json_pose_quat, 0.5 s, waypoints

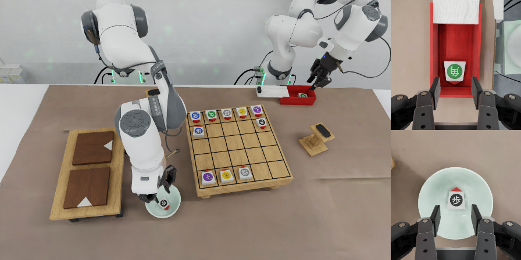R 744 -150 91, 10 10 -99, 68 -73 0, 44. L 227 477 93, 0 -22 -98, -100 0 0, 44. Camera 1052 -54 873, -59 1 -81, 0 100 2
{"right": {"position": [0.744, -0.150, 0.091], "rotation": [0.026, -0.928, -0.367, -0.066], "gripper": 0.044}, "left": {"position": [0.227, 0.477, 0.093], "rotation": [0.077, 0.703, -0.703, 0.077], "gripper": 0.044}}

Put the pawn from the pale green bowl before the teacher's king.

{"right": {"position": [0.745, -0.150, 0.084], "rotation": [0.027, -0.930, -0.361, -0.059], "gripper": 0.043}, "left": {"rotation": [0.077, 0.703, -0.703, 0.076]}}
